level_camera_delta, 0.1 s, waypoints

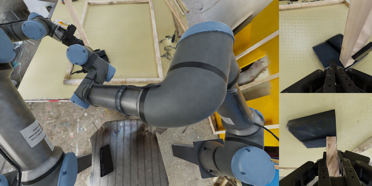R -272 595 500, -17 74 65, -96 1 -27, 25. L -284 637 538, 77 63 -12, -11 -5 -99, 0. Camera 648, 5 93 38, 100 -5 0

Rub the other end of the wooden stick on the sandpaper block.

R504499500500500500475 L500502498500500500500
